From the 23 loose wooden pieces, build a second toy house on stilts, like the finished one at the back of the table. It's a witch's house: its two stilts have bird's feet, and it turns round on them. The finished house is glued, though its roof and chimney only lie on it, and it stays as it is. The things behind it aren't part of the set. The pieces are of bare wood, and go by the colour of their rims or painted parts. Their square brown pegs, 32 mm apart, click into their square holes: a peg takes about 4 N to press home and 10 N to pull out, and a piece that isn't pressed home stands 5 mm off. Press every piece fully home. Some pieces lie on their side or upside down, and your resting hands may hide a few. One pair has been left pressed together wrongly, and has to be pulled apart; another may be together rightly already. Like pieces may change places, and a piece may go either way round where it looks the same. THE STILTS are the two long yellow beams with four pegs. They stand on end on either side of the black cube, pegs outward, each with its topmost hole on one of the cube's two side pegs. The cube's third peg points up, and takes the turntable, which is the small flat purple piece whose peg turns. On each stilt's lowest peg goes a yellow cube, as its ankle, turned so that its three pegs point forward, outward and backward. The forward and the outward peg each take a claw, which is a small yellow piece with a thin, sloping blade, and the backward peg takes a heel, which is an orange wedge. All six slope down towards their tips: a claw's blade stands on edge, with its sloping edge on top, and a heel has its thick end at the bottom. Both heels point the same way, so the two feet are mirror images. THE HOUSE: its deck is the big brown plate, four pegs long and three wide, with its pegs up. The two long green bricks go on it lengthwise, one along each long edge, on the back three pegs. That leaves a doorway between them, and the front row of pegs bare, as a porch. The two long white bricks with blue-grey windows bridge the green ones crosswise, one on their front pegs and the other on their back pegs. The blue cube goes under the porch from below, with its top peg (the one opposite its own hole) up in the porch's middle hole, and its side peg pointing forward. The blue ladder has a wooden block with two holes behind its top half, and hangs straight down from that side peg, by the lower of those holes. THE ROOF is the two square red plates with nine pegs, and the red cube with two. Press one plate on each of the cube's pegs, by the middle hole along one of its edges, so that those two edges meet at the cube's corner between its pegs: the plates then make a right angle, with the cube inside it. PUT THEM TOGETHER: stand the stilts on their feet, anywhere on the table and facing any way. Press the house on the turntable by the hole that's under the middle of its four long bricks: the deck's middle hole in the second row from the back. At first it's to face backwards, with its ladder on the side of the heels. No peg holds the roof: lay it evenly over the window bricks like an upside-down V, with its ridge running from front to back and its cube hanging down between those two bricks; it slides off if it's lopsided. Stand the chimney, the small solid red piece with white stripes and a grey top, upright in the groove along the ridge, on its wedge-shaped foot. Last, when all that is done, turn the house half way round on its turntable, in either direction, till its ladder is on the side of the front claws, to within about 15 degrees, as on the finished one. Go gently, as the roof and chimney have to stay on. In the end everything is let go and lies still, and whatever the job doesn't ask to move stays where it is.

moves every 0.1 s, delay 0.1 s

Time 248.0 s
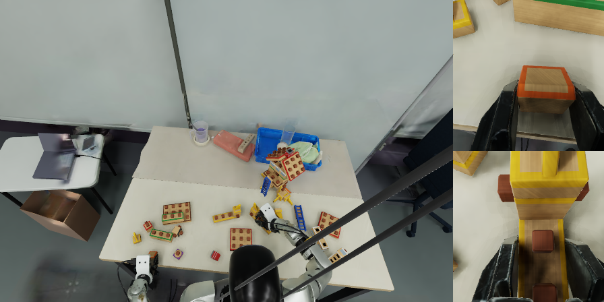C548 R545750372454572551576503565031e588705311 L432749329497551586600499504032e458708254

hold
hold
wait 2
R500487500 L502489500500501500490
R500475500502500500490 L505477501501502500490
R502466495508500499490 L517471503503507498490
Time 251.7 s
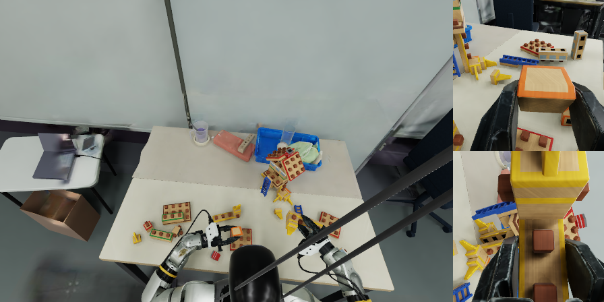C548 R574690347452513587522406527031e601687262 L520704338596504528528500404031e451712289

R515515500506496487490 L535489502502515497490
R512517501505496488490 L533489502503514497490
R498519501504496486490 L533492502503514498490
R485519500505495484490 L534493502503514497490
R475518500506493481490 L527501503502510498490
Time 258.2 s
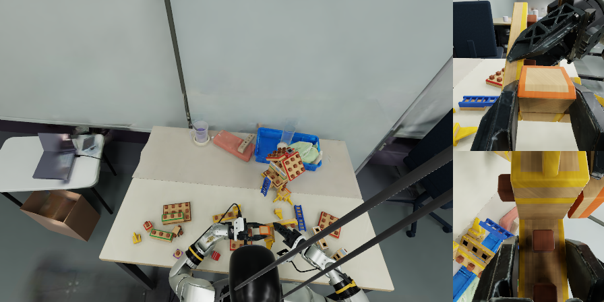C548 R554707347443536574445417498031e603691274 L545705340600492504504503400031e468719306

R492488499504497504490e499507502 L500512500497499502490
R492487499504497504490e499507502 L500514500497499502490
R491486500505497505490 L501515501497499503490
R490485500505496505490 L501516501497498504490
R489484499506496506490 L501517501496498504490
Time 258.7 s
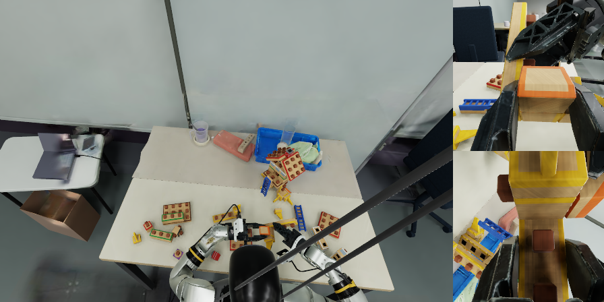C548 R554707347443536574444417498031e603693274 L545705339599489505505504400031e468720305

R488483499506496506490 L501519501496498504490
R491485499505497505490 L501516501496499505490
R492487499504497505490 L501511501496500506490
R494489499503498505490 L500508500496501506490
R495491499503498504490 L499506501496501506490
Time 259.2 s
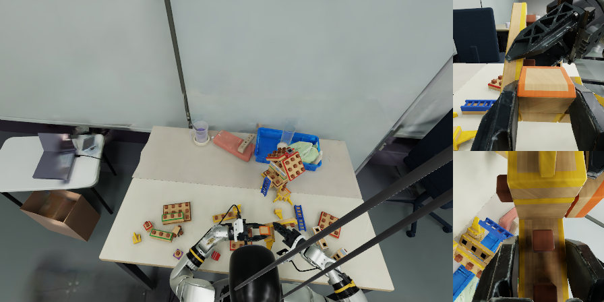C548 R554707347444536574444417498031e603693274 L545705340599489505506505400031e469720305

R496493499502498504490 L499504500497501505490
R498495500502499503490 L499501500497501504490
R499497500500500502490 L499500500498500503490
R501500500500501500490 L499498500499501503490
L499498500
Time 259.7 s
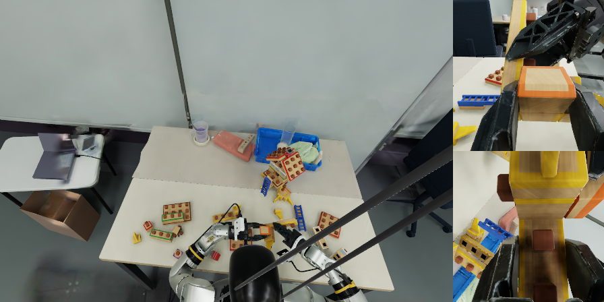C548 R554707347443535574445416498031e603693274 L545705339600493504504503400031e468719306

hold
L499498500
hold
hold
hold
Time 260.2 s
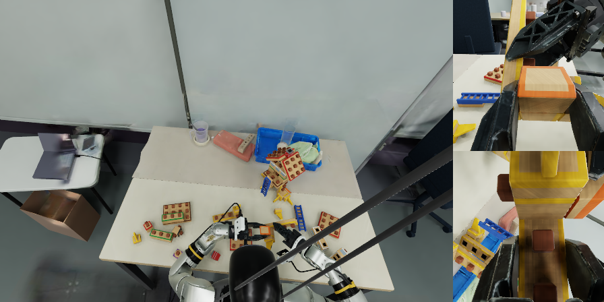C548 R554707347443535574446416498031e603693274 L545705339600495503503503400031e468718307

hold
hold
hold
R499497500500499501490 L500503500500500498490
R497495500501498501490 L500506500500500497490
R497495500 L500507501500499497490
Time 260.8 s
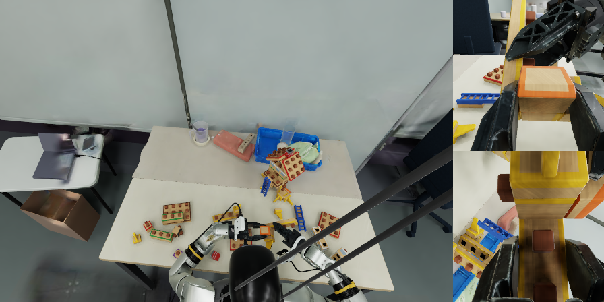C548 R554706347443535574445416497031e603693274 L545704339600493503503502400031e468718307

R496495500502498502490 L501509500
R495493500502498503490 L501511500498497500490
R495493500502498503490 L501511500498496499490
R495493500502498504490 L501512500498495498490
R495491500503498504490 L501511501499496503490
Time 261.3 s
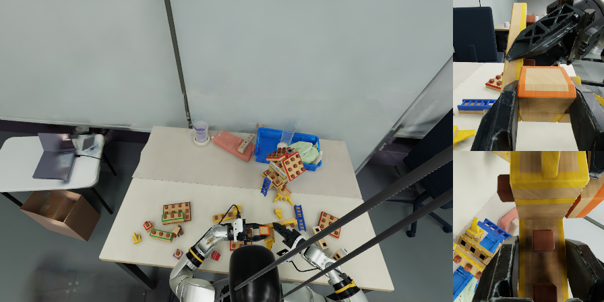C548 R554707347443536574444417497031e603693274 L545705339599487505506503400031e468720305

R495491500503498505490 L502510501500497507490
R495490501503499505490 L502511501499503509490
R495491500503498504490 L502511501498508507490
R494491500503498504490 L501512501497508502490
R493492499503497504490 L500514500495505498490
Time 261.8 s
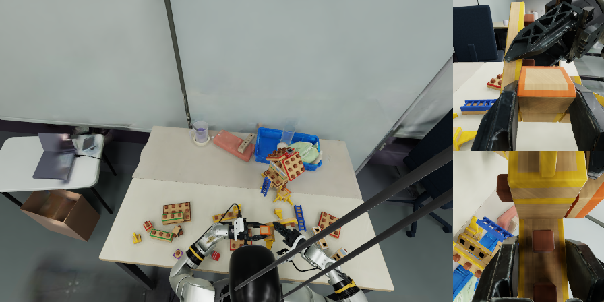C548 R554706347443535575445417497031e603693274 L545704340599490502503506400031e468719306

R493492498503497504490 L500515500497498498490
R492491498503497504490 L500516499498493500490
R492489499504497504490 L501516499499494505490
R492488500504497505490 L502516500498496508490
R492487500504497505490 L502517501496499508490
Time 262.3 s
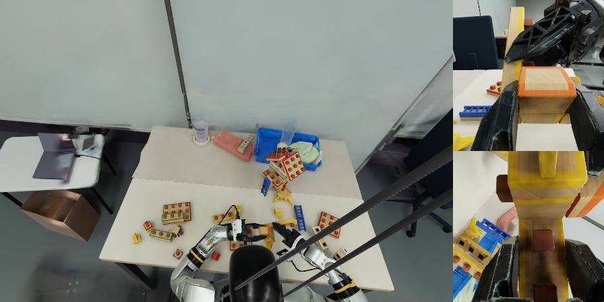C548 R553706347443535574444417496031e603693274 L544705339599484504505506400031e469721304

R492488499504497505490e499507502 L502518501495500506490
R494490499503498505490e498507501 L502515501495500505490
R495493499502498504490 L502512500495501505490
R497496499501498503490 L502509500495501506490
R498498499500499503490 L501507500496501506490
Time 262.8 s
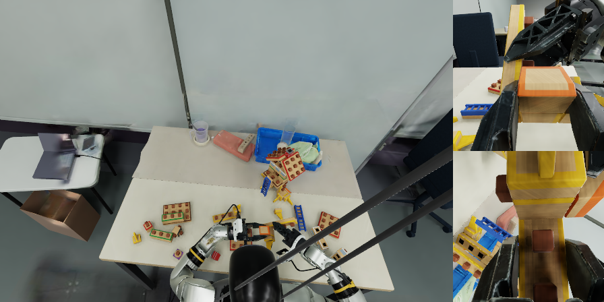C548 R554706347443535574444417497031e603694274 L545704339599486504505506400031e469720305

R498498499500499503490 L500506499497500505490
R500500499499500502490 L501504499498500504490
R502503499498501501490 L501502500498501503490
R502503500 L501501500498501502490
R501502500
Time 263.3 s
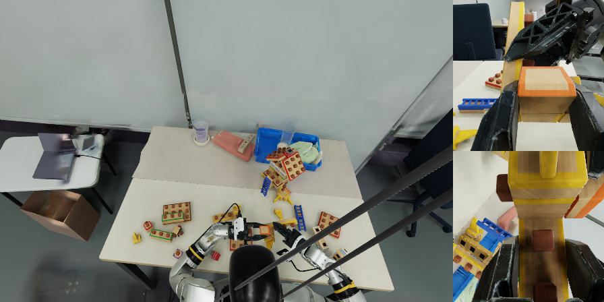C548 R554706347443535574446416498031e603694274 L545704339600491503503504400031e468719306

R501502500
R501502500 L500502500
R501502500 L500502500
R501502500 L500502500
R501502500
R501502500
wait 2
R501502500 L500500500501500499490
R501502500499500499490 L500500500502500498490
R502504500499501498490 L500498500503500497490
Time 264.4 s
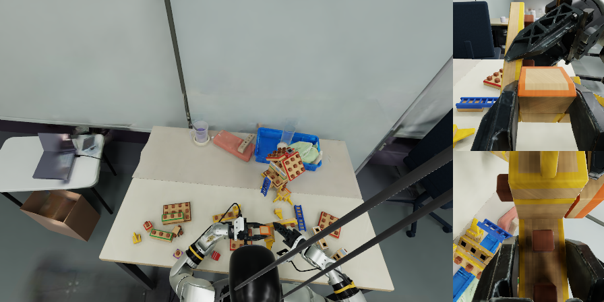C548 R554706347443535574446416498031e603694274 L545704339600491503503503400031e468719306

R504505500498501498490 L501495500503500497490
R504504500 L500495500
R503504501 L500495500
R502503501 L500495500
R503503501 L500495500
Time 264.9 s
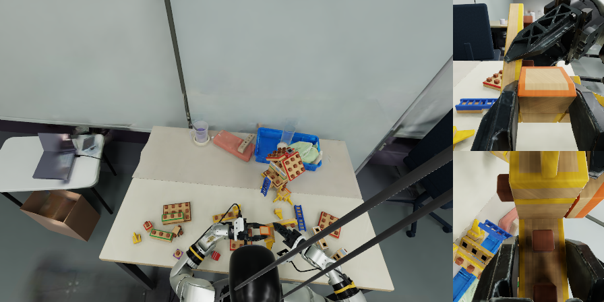C548 R554707347442535574446416498031e603694274 L545705339600490502503504400031e469719306

R503503500 L500495500
R502503501 L500495500
R502503500 L500495500
R502502500 L500495500
R502502500 L500496500
R502502500 L500496500
R500499500500500500490 L500499500500500500519
R498497500501500500490 L500503500499500501519
R498497500 L488504500498500501516
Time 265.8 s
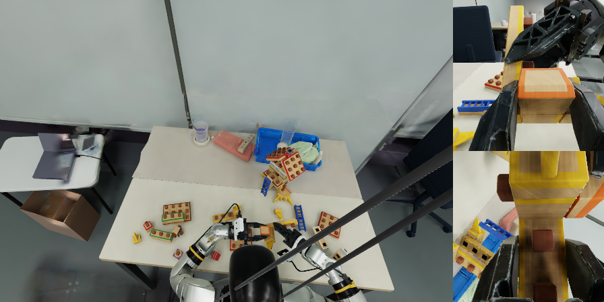C548 R555708347444537574445417500031e603694274 L545704339599489503503506400039e468719306

R493493498503497502490 L478510498497501503500
R493493498503497502490 L470508508494497504507
R494494499503497502490 L469502517493493504507
R494494499503497502490 L476502518492493504500
R494494499503497502490 L480502523491492504500
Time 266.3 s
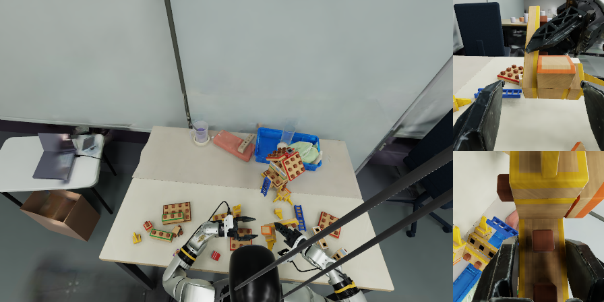C548 R556708347445538575444417501031e603694274 L534704344599491509510503401055e463717304

R495496498502498501490 L482502530489489505500
R496497499 L484503531489489506500
R498498499 L484503532488488506500
L482504535487487507500
L483504532488489506500
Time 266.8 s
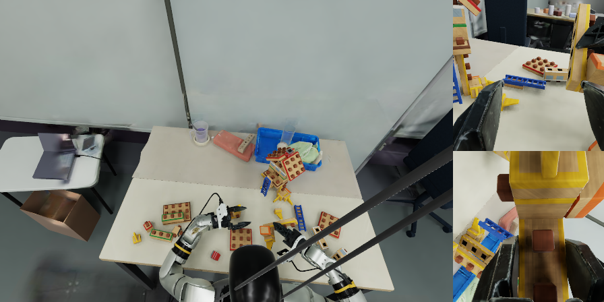C548 R554707347443536574445416498031e603694274 L527702356597498525525493403055e460713306

L479506531488488506500
L474506531488487507500
L475506526489488506500
L469507518488488506500
L463509512488487506500
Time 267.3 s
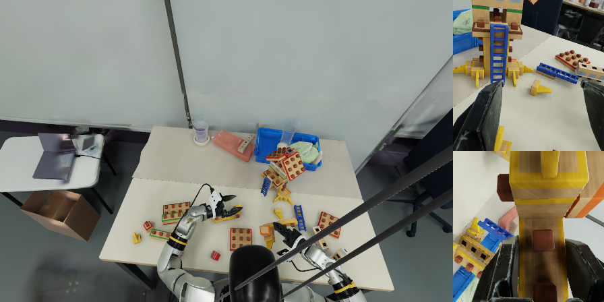C548 R554707347443535574445416498031e603694274 L518702368590509542543483411055e458708310

L465507508489488506500
L466508498489489505500
L464509490489488505500
Re499505501 L467508489490489505500
Re499506501 L469506486491489505500
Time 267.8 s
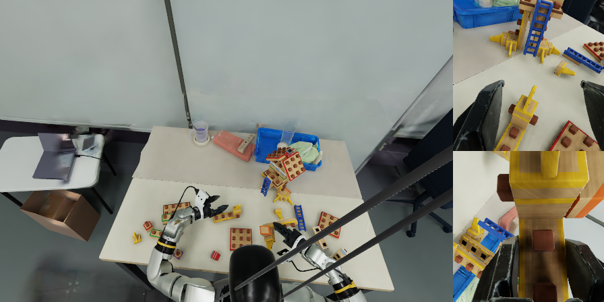C548 R554707347443535574445416498031e603694274 L503705369580522556560475424055e451705304

L465507485490488506500
L468508485490489505500
L468506485491489505500
L465508483490488505500
L468508484490489506500
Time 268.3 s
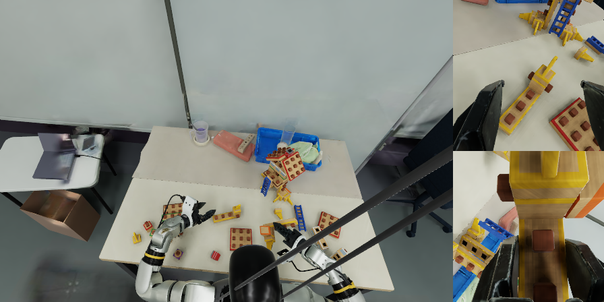C548 R554707347443535574445416498031e602695274 L489708363567534566574471440055e446702294

L467506485490489505500
L465507483490488506500
L467507484491489505500
L467506484491489506500
L464507484490488506500
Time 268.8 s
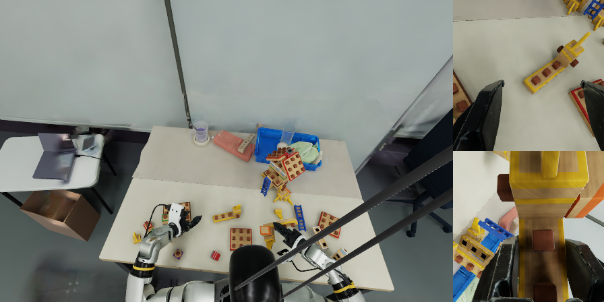C548 R554707347443536574445416498031e602696274 L475710357552546572586470458055e443698285

L466508484490489506500
L465507484490488505500
L462509482489487506500
L466509483489488505500
L465508483489488505500
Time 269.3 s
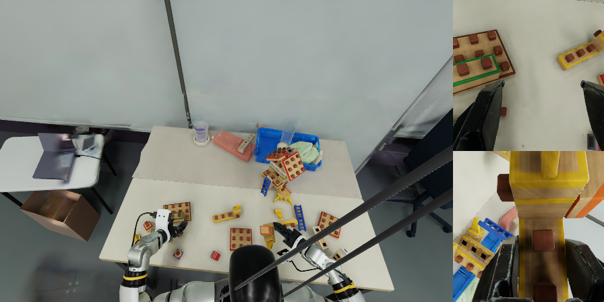C548 R554707347443535574445416498031e602696274 L461713351535558574594473477055e442695278

L463510482489488505500
L465511482489489505500
L464513484489488505500e498486491
L461515484488486506500e498484492
L464513487490488505500
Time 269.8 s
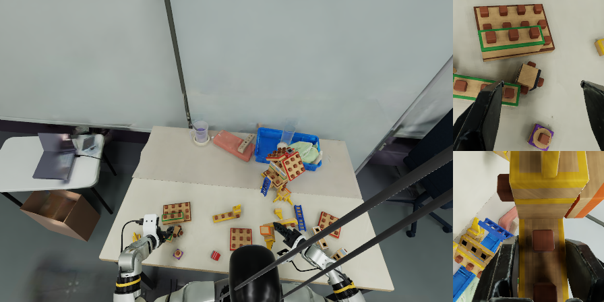C548 R554707347443535574445416498031e602696274 L447716344518569570597477497055e442692275

L465514490490488505500
L462519489489487506500
L465521488488487505500
L465525489488487505500
L465527491487486506500
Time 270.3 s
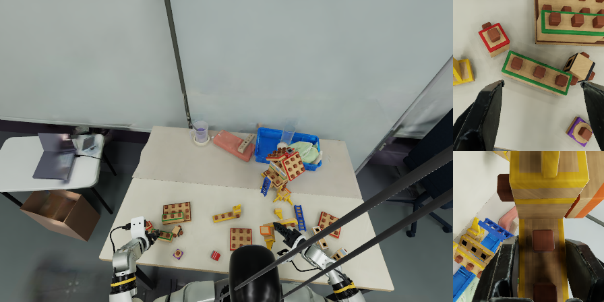C548 R554707347443535574445416498031e602696274 L433722342502576565597484516055e441689274

L468526492488487505500
Re498505501 L471524492488489505500e498491511
Re498505501 L474523491489490504500e499492510
L477520492490491504500
L483517492492493502500
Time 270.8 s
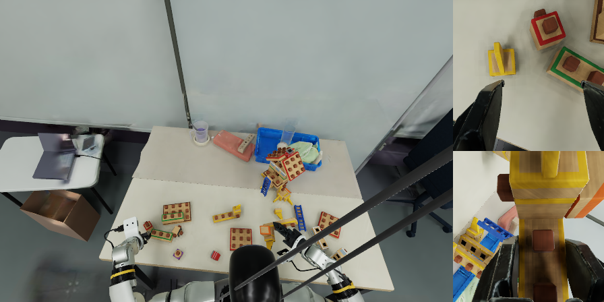C548 R554706347443535574446416498031e602697274 L422730342487583555594493533055e440687278

L485515491492494502500
L489510491493496502500
L489508491493497502500
L489507491494497502500
L488507492494496502500
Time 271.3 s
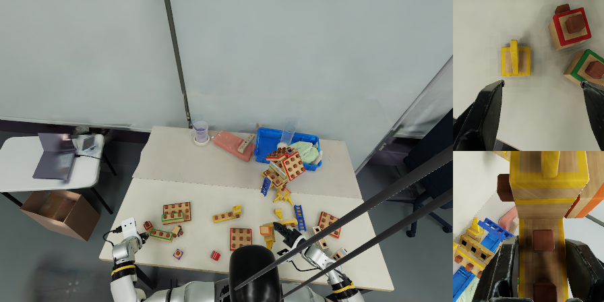C548 R554707347443535574445416498031e602697274 L418734342483585550592495539055e440687281

L489508491494496502500
L489509490493496502500
L489507490494497502500
L492505491494498502500
L494503491495498502500
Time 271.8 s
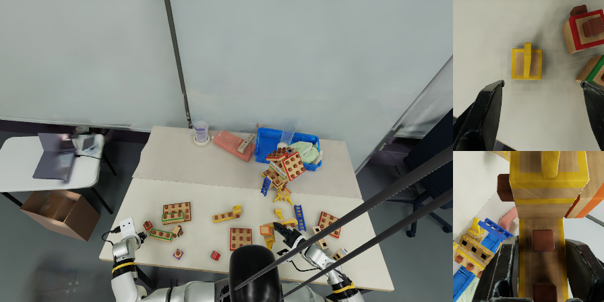C548 R554707347443535574445416498031e602697274 L416737342480586547590497543055e440688283

L495502492496499501500
L496502492496499501500
L496502492496499501500
L496502492496499501500
L497501494
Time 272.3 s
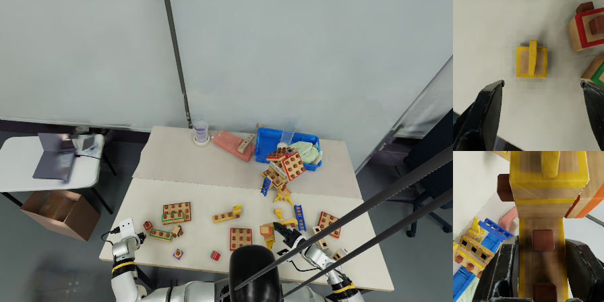C548 R554707347443535574445416498031e602697274 L415737341479587546590499543055e440687284

L498500497
hold
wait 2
L498508504500502500500
L495516507500503500500
L495513507
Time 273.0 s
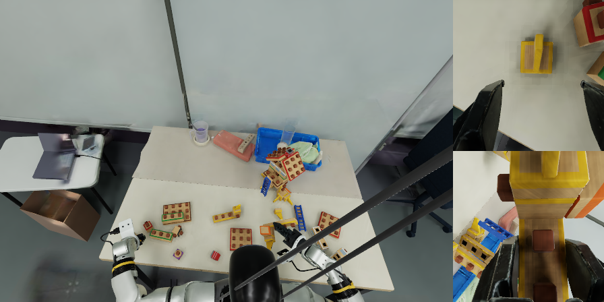C548 R554707347443535574445416498031e602697274 L414738341479587544591500542055e441687285

L496517502
L497517503
L497516506500501500500
L498512503
L498510502
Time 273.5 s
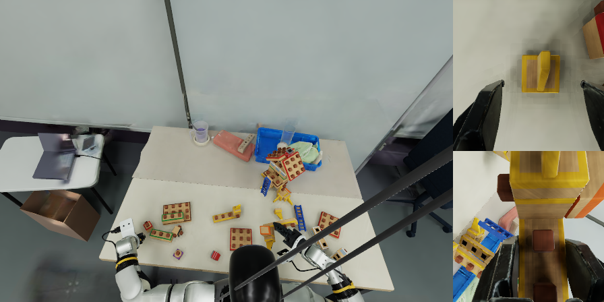C548 R554707347443535574445416498031e602697274 L412744343479587544591500541055e441690289

L500509503
L500509504
L500509503
L499508504
L500508504
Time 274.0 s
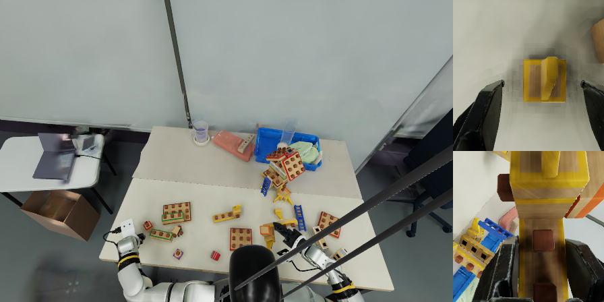C548 R554707347443535574445416498031e602697274 L411747344479587544591501541055e442692291

L500507503
L501505502
L502503501500501500460
L503502502501501499460
L503501502501501499460
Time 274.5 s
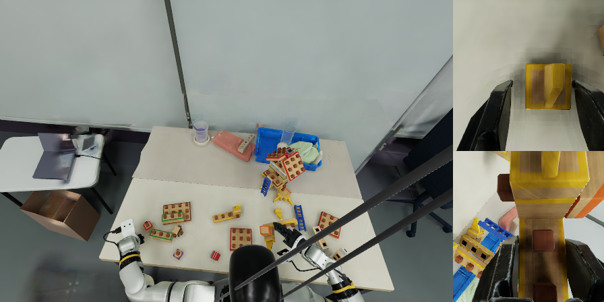C548 R554707347443535574445416498031e602697274 L411749344479587544591501541036e442693292

L503501503501501499470
L502501502500500500470
L502501501500500500470
hold
hold
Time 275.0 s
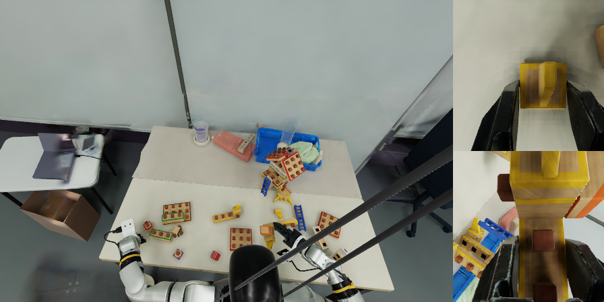C548 R554707347443535574445416498031e602697274 L411749345479587544591501541031e442693292

hold
hold
R499491500495501507490 L502490501501500499490
R499481500491501513490 L503479501
R498474501488502518490 L512470507508502495490
R497472502487502519490 L520464515515503493490
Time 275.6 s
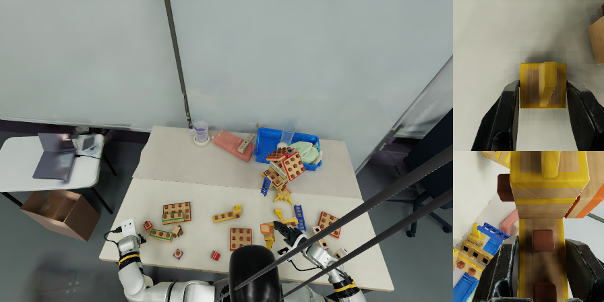C548 R554703347440535572453412504031e603695275 L412746344481588544591499541031e442692291

R489478505487503520490 L530466520520504490490
R484484508486503519490 L534464525522504490490
R487494505490502513490 L523469522518503494490
R485500505489501512490 L525474517517503493490
R481501507488502515490 L528474515518503493490
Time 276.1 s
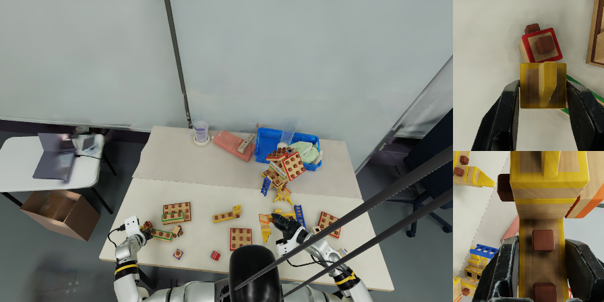C548 R549695349434531568476405520031e604690281 L423736349493578563592480534031e441692282

R484501506491501512490 L523477513515503494490
R484505506489502512490 L524474514516503494490
R482506507488502514490 L528475512517503493490
R485504505490501511490 L524481508514502494490
R485508505489501512490 L525478509515502495490
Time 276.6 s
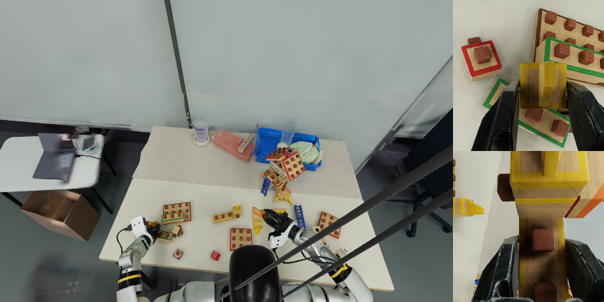C548 R541694352430527566496406533031e604689288 L435730353504563577590463525031e443697276

R482507507488502513490 L529477509517503493490
R484504506491501511490 L524483506513502494490
R484508505489501511490 L524479507515503494490
R482508507489502513490 L529478507516503493490e514523495
R485505506492502510490 L524482505513502494490e512521497
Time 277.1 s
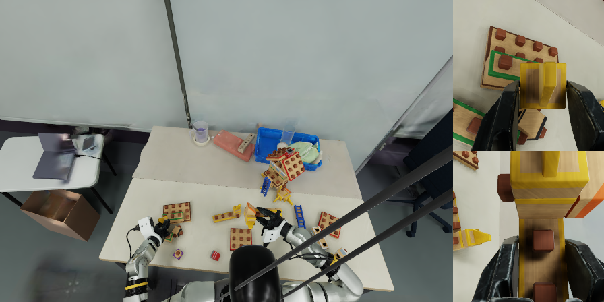C548 R533695355426522563514413547031e602694295 L446723356513545588586450513031e446704273

R485506506491502510490 L525482505513503495490
R482505506490501512490 L528482505515503495490
R484502505492500510490 L524485504513502495490
R486505507491502510490 L527483505514503495490
R482504508490502512490 L532481506515504494490
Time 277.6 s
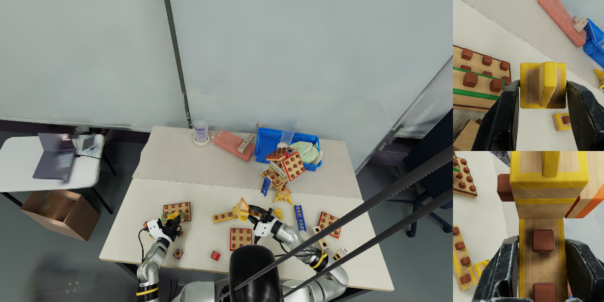C548 R526697357423518562530424558031e596702302 L457717358519525595580440500031e453713271

R485502506493501510490 L527485504512504495490
R485503507492502510490 L529484504513504495490
R482502508491502513490 L533483504515504494490
R484500506494501510490 L527486504513503495490
R485502507493501510490 L529484503514504495490
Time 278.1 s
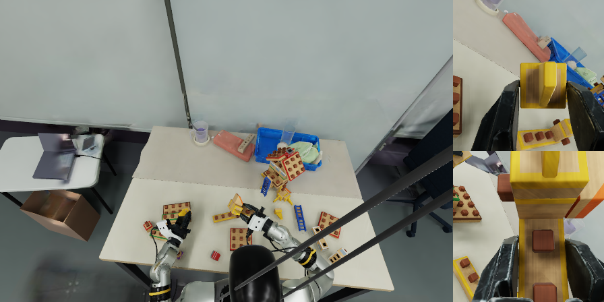C548 R518698360422512562545441567031e589708307 L468711360524503597573434484031e460720272

R482501508492501512490 L534482503516504493490
R484499506494501511490 L529484502513504495490
R484501507493501510490 L529482500513504495490
R480500507492501513490 L534478499515505494490
R483499505494500510490 L528481498513504494490
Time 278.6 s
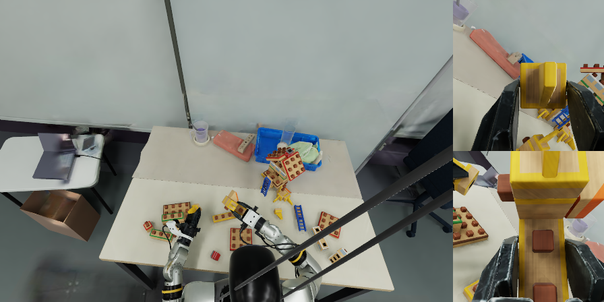C548 R511699363422506563555459573031e582714309 L479705361526483595566431469031e468725274

R485500505494501510490 L525479493513504495490
R483498505494501510490 L522477489514504495490
R482497504494500511490 L521476488513504494490
R485498504495500509490 L516478488511504495490
R486496502497499508490 L513481488510504496490
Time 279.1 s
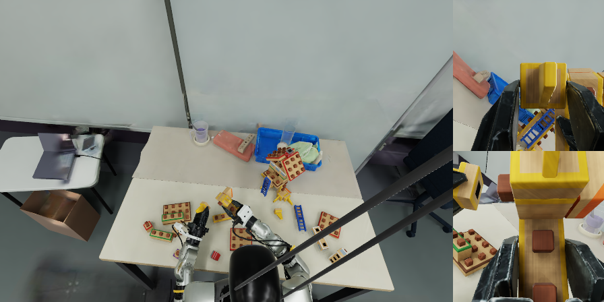C548 R505701366423502564562479575031e573718310 L487697359527464589559433455031e475728275

R487495501498499508490 L511483489509504496490
R488495500499499507490 L510486490507503497490
R489494499499499506490 L509487491506503497490
R492495498500499503490 L510490496504503498490
R494495497 L511493500503502499490
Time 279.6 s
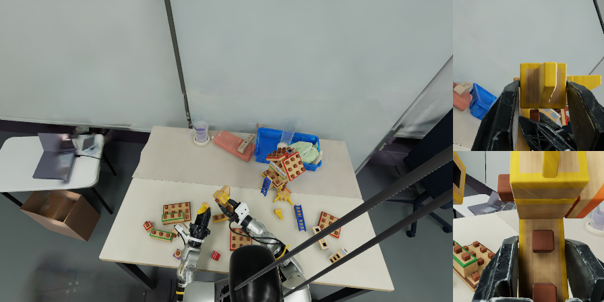C548 R501701368424499565565490575031e568720310 L488692356527454585555435448031e478728274

R495494496 L512494503
R495494496502498501490 L512497504
R495494496503498501490 L510498502
R495494496503498500490 L508498500
R496494497503498500490 L506498499
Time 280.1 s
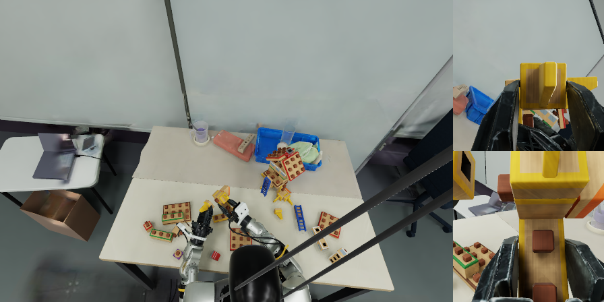C548 R501701368424499565565490576031e568720310 L490691357527453584555436447031e479729276

R497496497 L506498499
R499497498 L506497499
R499498499 L506497499
L505498498
L503498499
